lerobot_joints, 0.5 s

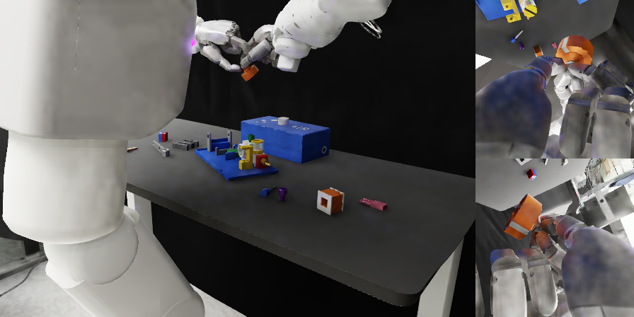R joints 83 -48 -2 98 -86 -2 12, 430 7 267, -16 67 -73, -86 -46 -23, 3, tips -35 -93 188, -34 -102 189, -19 -80 97, 0 -82 92, 20 -87 81. L joints 110 -43 -39 98 -118 -41 9, 428 1 267, 24 -58 -78, 29 -72 63, 19, tips -41 86 194, -39 111 194, -17 78 100, 1 80 93, 21 82 84. Camera -416 -699 347, 73 62 -30, 65 -76 0
{"right_j1.pos": 82.5, "right_j2.pos": -48.4, "right_j3.pos": -2.1, "right_j4.pos": 98.1, "right_j5.pos": -85.9, "right_j6.pos": -1.9, "right_j7.pos": 12.4, "right_grip.pos": 3, "right_thumb_x.pos": -35.2, "right_thumb_y.pos": -93.4, "right_thumb_z.pos": 188.3, "right_index_x.pos": -34.4, "right_index_y.pos": -102.5, "right_index_z.pos": 189.4, "right_middle_x.pos": -19.2, "right_middle_y.pos": -79.9, "right_middle_z.pos": 96.5, "right_ring_x.pos": 0.2, "right_ring_y.pos": -82.0, "right_ring_z.pos": 92.4, "right_little_x.pos": 20.0, "right_little_y.pos": -87.5, "right_little_z.pos": 80.9, "left_j1.pos": 110.1, "left_j2.pos": -43.2, "left_j3.pos": -39.3, "left_j4.pos": 97.8, "left_j5.pos": -118.2, "left_j6.pos": -40.6, "left_j7.pos": 8.8, "left_grip.pos": 19, "left_thumb_x.pos": -40.9, "left_thumb_y.pos": 86.2, "left_thumb_z.pos": 193.6, "left_index_x.pos": -38.6, "left_index_y.pos": 110.9, "left_index_z.pos": 193.9, "left_middle_x.pos": -16.6, "left_middle_y.pos": 78.2, "left_middle_z.pos": 100.3, "left_ring_x.pos": 1.2, "left_ring_y.pos": 79.6, "left_ring_z.pos": 92.9, "left_little_x.pos": 20.8, "left_little_y.pos": 82.4, "left_little_z.pos": 84.1}

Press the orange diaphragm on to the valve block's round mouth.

{"right_j1.pos": 82.5, "right_j2.pos": -48.4, "right_j3.pos": -2.1, "right_j4.pos": 98.1, "right_j5.pos": -85.9, "right_j6.pos": -1.9, "right_j7.pos": 12.3, "right_grip.pos": 0, "right_thumb_x.pos": -35.2, "right_thumb_y.pos": -93.4, "right_thumb_z.pos": 188.4, "right_index_x.pos": -34.4, "right_index_y.pos": -102.5, "right_index_z.pos": 189.4, "right_middle_x.pos": -19.2, "right_middle_y.pos": -79.9, "right_middle_z.pos": 96.5, "right_ring_x.pos": 0.2, "right_ring_y.pos": -82.0, "right_ring_z.pos": 92.4, "right_little_x.pos": 20.0, "right_little_y.pos": -87.5, "right_little_z.pos": 80.9, "left_j1.pos": 112.9, "left_j2.pos": -46.6, "left_j3.pos": -39.7, "left_j4.pos": 100.7, "left_j5.pos": -117.2, "left_j6.pos": -39.4, "left_j7.pos": 10.9, "left_grip.pos": 21, "left_thumb_x.pos": -40.5, "left_thumb_y.pos": 86.9, "left_thumb_z.pos": 193.2, "left_index_x.pos": -38.4, "left_index_y.pos": 110.2, "left_index_z.pos": 193.6, "left_middle_x.pos": -16.6, "left_middle_y.pos": 78.2, "left_middle_z.pos": 100.3, "left_ring_x.pos": 1.2, "left_ring_y.pos": 79.7, "left_ring_z.pos": 92.9, "left_little_x.pos": 20.8, "left_little_y.pos": 82.4, "left_little_z.pos": 84.1}
